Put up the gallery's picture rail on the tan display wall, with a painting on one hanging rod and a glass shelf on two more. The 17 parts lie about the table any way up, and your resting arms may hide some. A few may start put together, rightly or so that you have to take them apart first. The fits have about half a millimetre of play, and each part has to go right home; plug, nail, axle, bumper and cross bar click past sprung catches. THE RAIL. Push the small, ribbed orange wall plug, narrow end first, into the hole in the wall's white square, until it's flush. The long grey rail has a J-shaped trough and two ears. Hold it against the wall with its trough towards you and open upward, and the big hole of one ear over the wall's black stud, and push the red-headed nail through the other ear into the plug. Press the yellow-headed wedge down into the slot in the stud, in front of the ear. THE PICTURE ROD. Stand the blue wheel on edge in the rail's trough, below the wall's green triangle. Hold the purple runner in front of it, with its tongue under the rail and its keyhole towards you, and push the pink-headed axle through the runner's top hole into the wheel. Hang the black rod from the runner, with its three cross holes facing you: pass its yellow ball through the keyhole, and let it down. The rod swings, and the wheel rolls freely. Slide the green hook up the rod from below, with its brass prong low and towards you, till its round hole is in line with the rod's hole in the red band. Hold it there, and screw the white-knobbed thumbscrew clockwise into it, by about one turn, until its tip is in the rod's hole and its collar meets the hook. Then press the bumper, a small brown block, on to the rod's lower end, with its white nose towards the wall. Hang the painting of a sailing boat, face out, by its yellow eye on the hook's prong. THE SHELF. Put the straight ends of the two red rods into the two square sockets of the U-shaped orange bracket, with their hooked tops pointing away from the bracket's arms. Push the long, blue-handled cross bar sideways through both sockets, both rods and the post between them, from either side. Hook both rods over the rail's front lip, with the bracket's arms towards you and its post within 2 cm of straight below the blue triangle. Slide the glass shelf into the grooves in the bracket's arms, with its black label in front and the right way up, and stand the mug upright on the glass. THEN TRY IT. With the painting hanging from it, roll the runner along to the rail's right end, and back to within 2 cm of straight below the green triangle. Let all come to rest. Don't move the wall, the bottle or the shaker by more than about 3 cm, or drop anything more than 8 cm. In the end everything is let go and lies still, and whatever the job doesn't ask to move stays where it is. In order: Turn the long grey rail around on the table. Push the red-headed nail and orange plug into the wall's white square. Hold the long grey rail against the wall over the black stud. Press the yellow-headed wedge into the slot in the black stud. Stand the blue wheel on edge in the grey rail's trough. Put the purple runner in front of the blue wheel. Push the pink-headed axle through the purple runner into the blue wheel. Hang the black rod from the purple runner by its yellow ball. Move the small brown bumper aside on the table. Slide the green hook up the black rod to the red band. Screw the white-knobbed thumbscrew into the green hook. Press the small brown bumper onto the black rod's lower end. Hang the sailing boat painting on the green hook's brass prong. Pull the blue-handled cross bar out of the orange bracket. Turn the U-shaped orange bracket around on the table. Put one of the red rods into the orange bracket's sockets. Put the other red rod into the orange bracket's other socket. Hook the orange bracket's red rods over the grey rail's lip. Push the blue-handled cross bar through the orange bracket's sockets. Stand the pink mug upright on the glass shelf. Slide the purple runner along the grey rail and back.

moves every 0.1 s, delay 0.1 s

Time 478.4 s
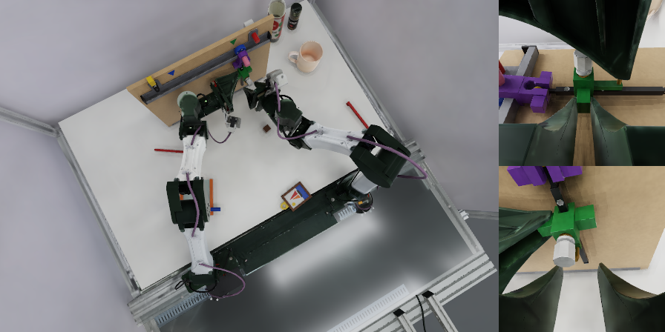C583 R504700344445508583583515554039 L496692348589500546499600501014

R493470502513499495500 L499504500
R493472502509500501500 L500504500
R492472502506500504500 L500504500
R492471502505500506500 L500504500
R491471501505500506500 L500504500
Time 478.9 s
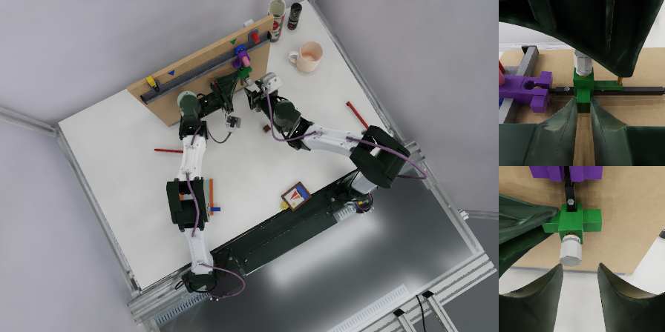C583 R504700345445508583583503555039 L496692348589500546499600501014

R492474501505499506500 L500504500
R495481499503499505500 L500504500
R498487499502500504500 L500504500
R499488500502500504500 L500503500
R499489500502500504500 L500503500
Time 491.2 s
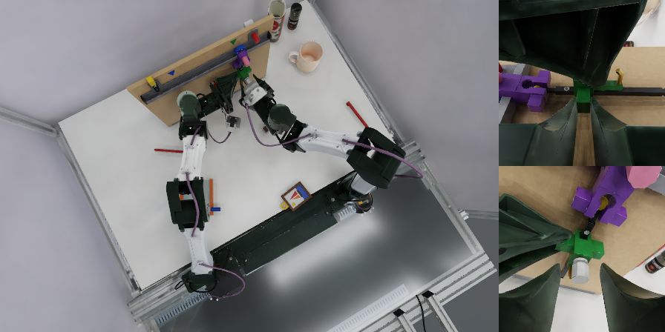C583 R502692345445499583578465551044 L496692348588501547499600500014

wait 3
R500501500500500500460
R500500500500500500460
R500500500500500500470
R500500500500500500483
R500500500500500500483
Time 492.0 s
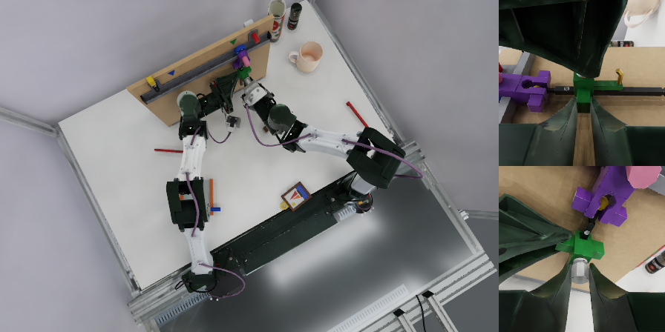C583 R502692345445499583578465551018 L496692348588501547499600500014

R500500500500500500483
R500501500496500506490 L500501500
R501502501492500513490 L500502500
R501503501488500519490
R501503501485500523490 L500502500
R502504501484499525490 L500502500
R501504500483498526490
R502504500482498526490
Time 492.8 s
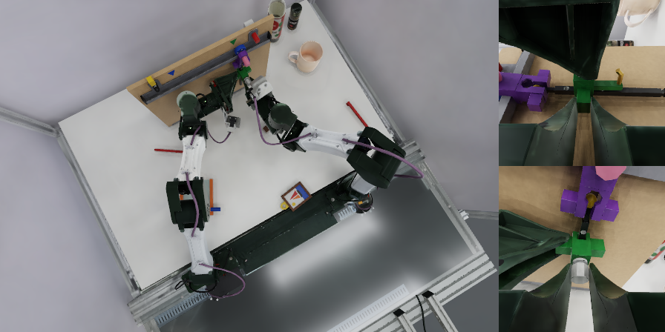C583 R501692345447498585584487552018 L495693348588501547499600499014

R503504500482498527490
R504504500482498527490
R504504500482497526490
R504504500482497526490
R505504501482497526490
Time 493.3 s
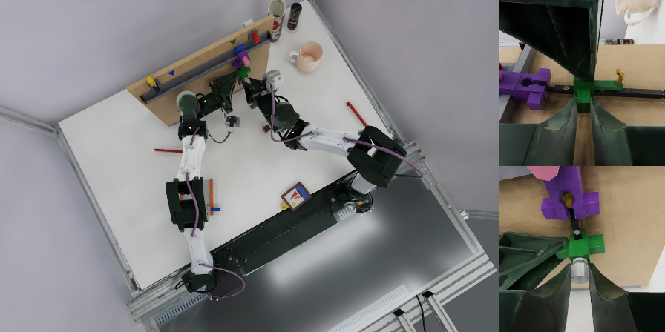C583 R501692345449497586583525550018 L495693348588501548499600500014

R505505500482497526490
R505505500482497526490
R505505500482497526490
R505505501482497526490
R505505501482497525490
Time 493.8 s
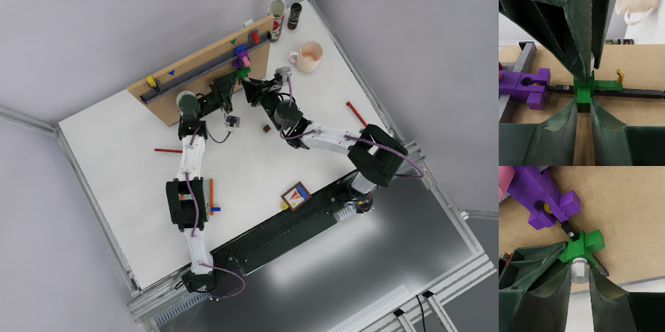C583 R501692345449497586572553545018 L495693348588501548499600500014

R505505501482498525490
R505505501482498525490
R505506501482498526490
R505506501482498526490
R505506502482499527490
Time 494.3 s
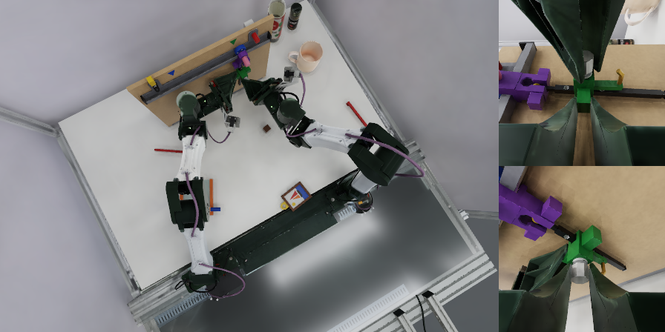C583 R501692345448498586553578534018 L495693348588501548499600500014

R505507501482499527490
R505507501482499527490
R505507501482499527490
R505507501481499528490
R505506501480499530490
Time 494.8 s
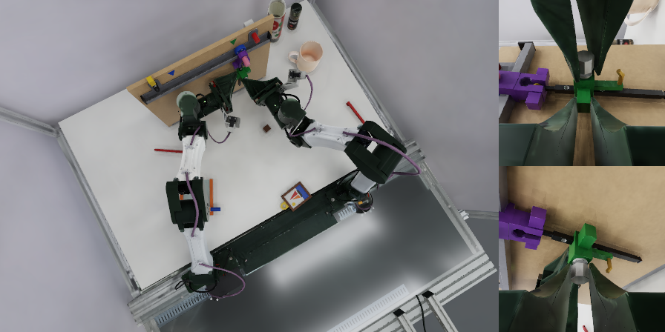C583 R501693345449499586528594518018 L495693348588501548499600499014

R506505501480499530490
R506505501484499524490
R506505501488499517490
R506505501492499511490
R506504501494499508490
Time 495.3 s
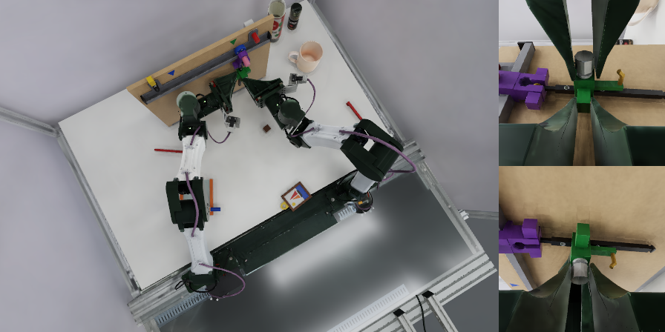C583 R501693345449499586507600505019 L495693348588501548499600499014

R505504501495499506490
R506505501495499505490
R505504501496499504490
R505504501497500503490
R503504501
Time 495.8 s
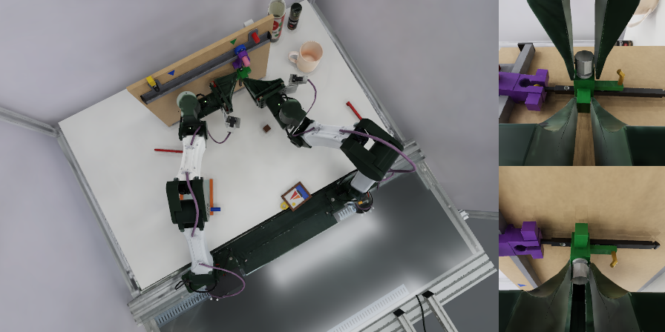C583 R501693345448499585502600502019 L495693348588501547499600499014

R503504501 L498499501
R502504501 L498499501
R502504501 L498499501
R502504502 L498499501
R501503502 L497499501
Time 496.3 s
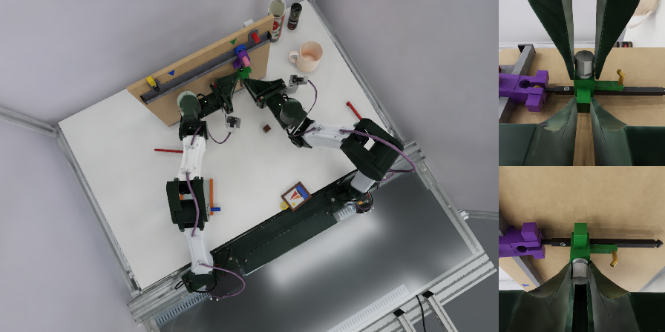C583 R501693345447499585499600500019 L496693348588501547499600499014

R501503501 L498499501
R501503501 L498499501
R501503502
R501503501
R501503501
R501503501496501504490
R501503501492501510490
R500503501489500516490
R500503501486500521490
R500503500484500524490
R500504500483500525490
R500503500487500519490
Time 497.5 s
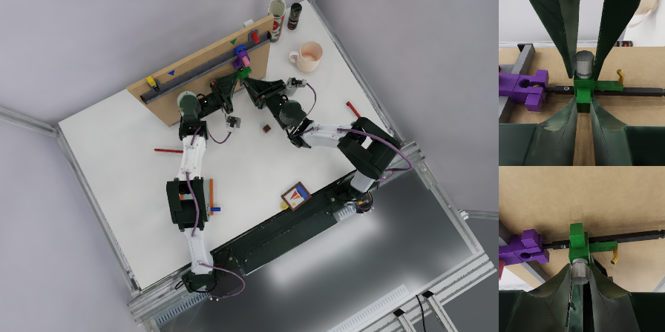C583 R501694345447499585483598490019 L496693348588501547499600499014

R500503500491500513490
R500503499494501507490
R500503499496501504490
R500503499497501503490
R500503499498501502490
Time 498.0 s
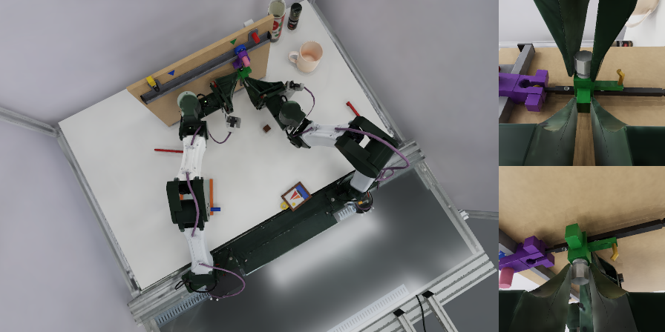C583 R501694345447500585471594482018 L496693348588501547499600499014

R500503499
R500502499
R500502500
R500502500
R500502500
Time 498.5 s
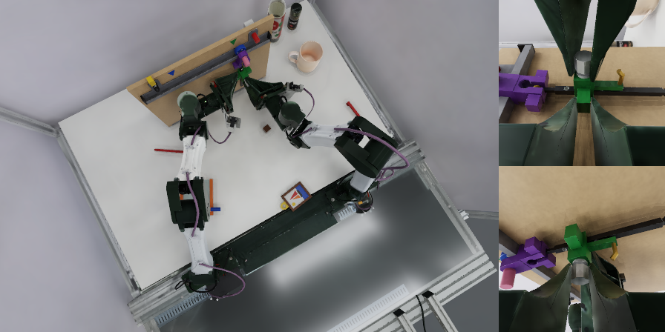C583 R502694345448500585469593481018 L496693348588501547499600499014

R499502500
R500502500
R500502500500500499522
R499502500500500499522
R499502500500500499520
R497498498
R496495497501497500500
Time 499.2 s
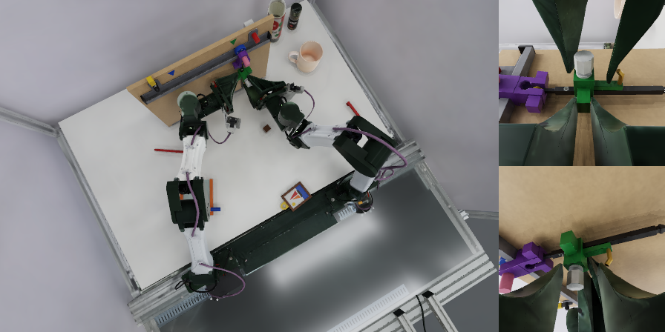C583 R502695346450501587469593481038 L496693347589501546499600499014

R496495497501497500500
R496495497501497500500
R497495497501497500500
R497495497
R500496492
R503496488
R506496485
R506496487
R505494488
R503490489
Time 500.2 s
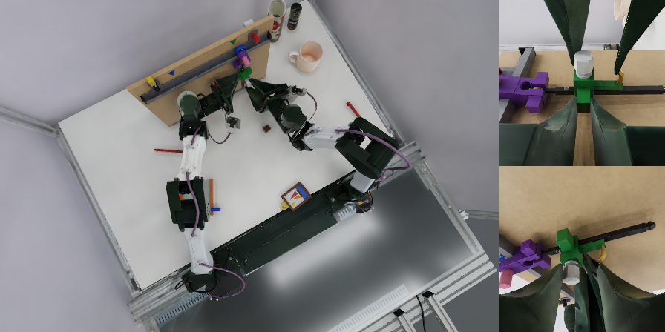C583 R505697344449503586470593479039 L496693347589501545499600499014

R504490487
R504490486502499502500
R504490486502500502500
R503490488503500502500
R502490491503500502500
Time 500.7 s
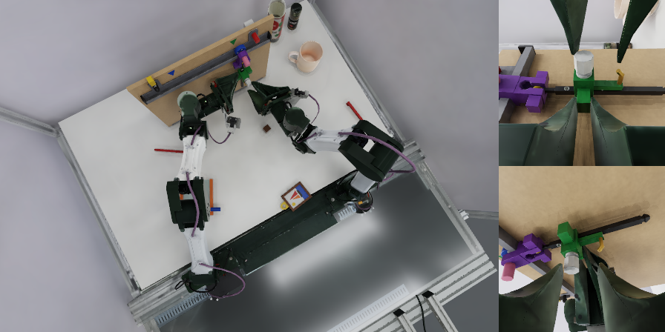C583 R506697341449504586471593479039 L496693348589501546499600499014

R501490494503500502500
R501487496503500503500
R501486496503500503500
R501486496503500503500
R500487497503501503500
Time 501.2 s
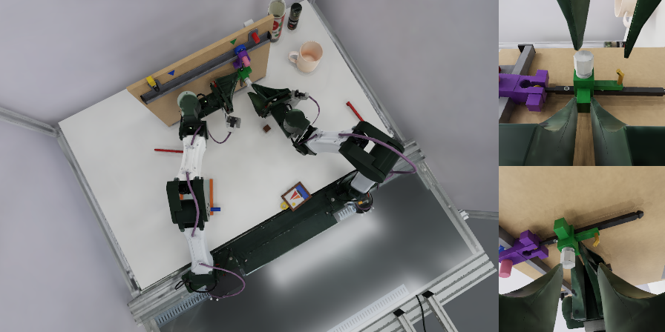C583 R506698340448504585472593478039 L496693348588501547499600499014

R500489498503500503500
R500493499502501502500
R502495501
R502497502
R501498501
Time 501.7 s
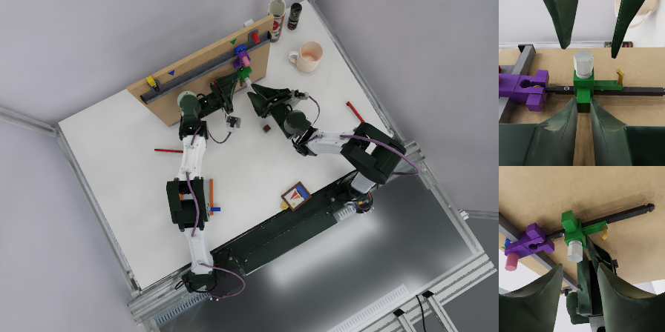C583 R506695339448501585470593480039 L496693348588501547499600499014

R501499501
hold
hold
hold
R505501489500500500508
R511501478500499500508
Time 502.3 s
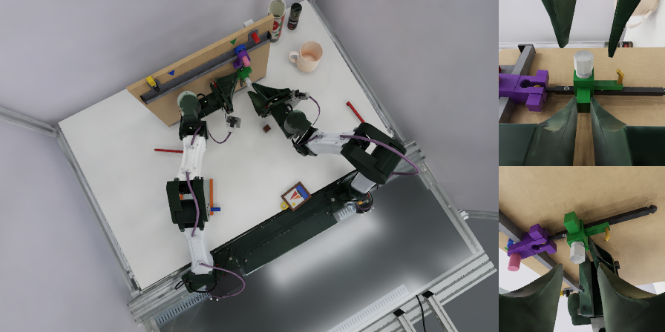C583 R506695339449501586469593481040 L496693348588501547499600499014

R512503470498499497506
R510503470497499496500
R503506478494498491500
R499519484491498485500
R493531492486497478500
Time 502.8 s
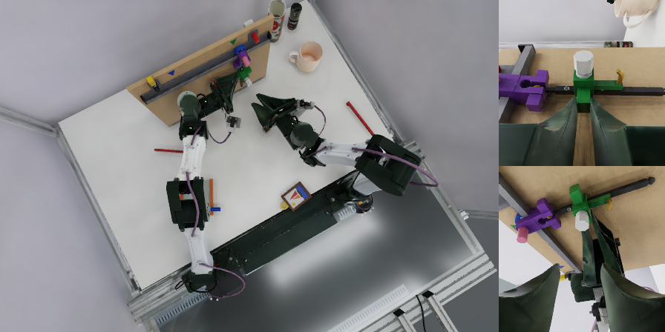C583 R509691328446501584471593480046 L496693348588501547499600499014

R488538496483496473500
R487537496481495471500
R489532493481493471500
R497532486479492470500
R503532481478492470500
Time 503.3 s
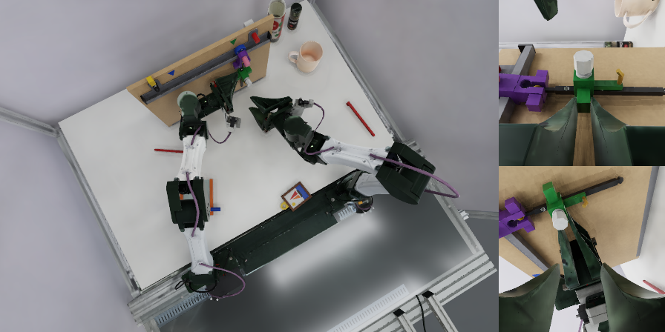C583 R506696326446529579496593464046 L496693348588501547499600499014

R510531477477492469500
R516529473477492470500
R520531473476492470500
R523532474476492470500
R522537480476492470500
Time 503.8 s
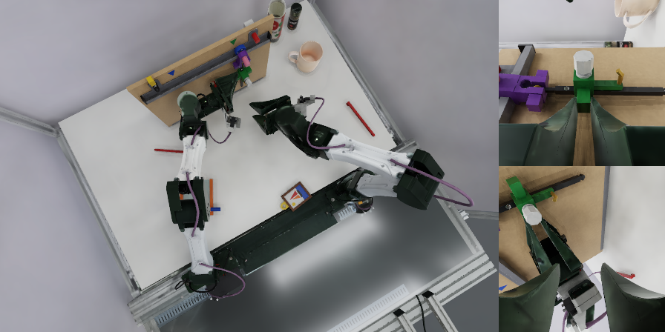C583 R508698320452558566523581446046 L496693348588501547499600499014

R521540485476493470500
R520548490475493470500
R521553493473494469500
R523552492472494471500
R523546491472494473500
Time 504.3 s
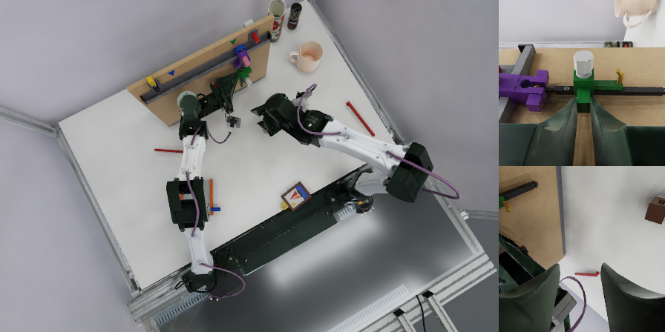C583 R510706319465579550545561435046 L496693348588501547499600499014

R525541488472494475500
R527538486471495476500
R528536484470496477500
R529534483470496478500
R526526483476498482500
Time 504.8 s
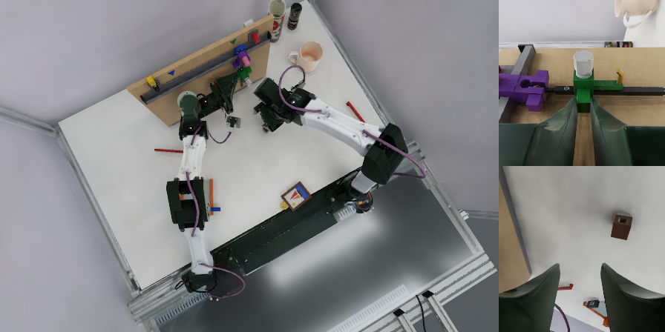C583 R514718320484596524561528426046 L496693348588501547499600499014

R524524482479498485500
R522520482482499488500
R519519486484500489500
R517518489485501490500
R516517490487501491500
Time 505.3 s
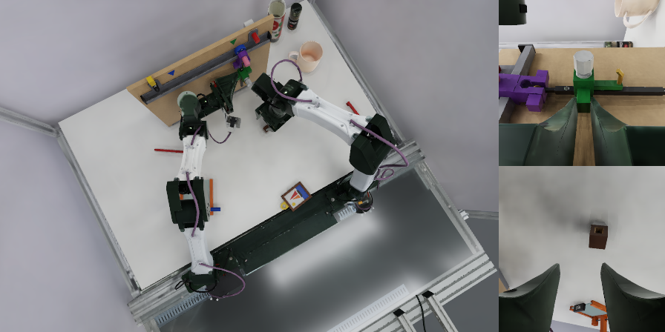C583 R517723317492599511565514425046 L496693348588501547499600499014

R514516491489501493500
R514516491490502493500
R514518491490502493500
R514518491490502493500
R514517491490502493500
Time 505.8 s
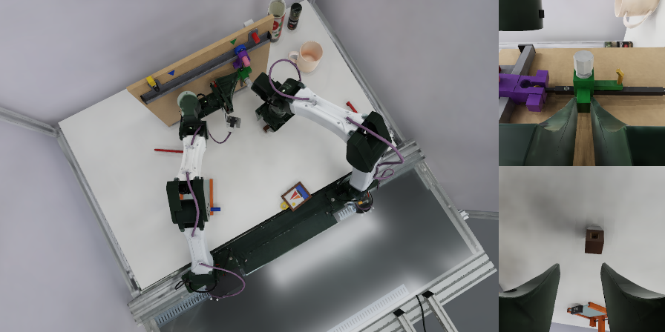C583 R518725317494599508566510425046 L496693348588501547499600499014

R514515492491502493500
R514514492491502494500
R513514492492502494500
R513514492492502494500
R513512492492502494500
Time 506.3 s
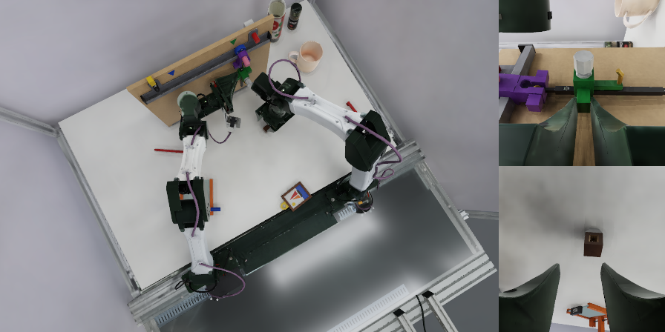C583 R518727317495600506566508425046 L496693348588501547499600499014

R511508491493502495500
R508503493496501496500
R504499495498501498500
R501499498
hold
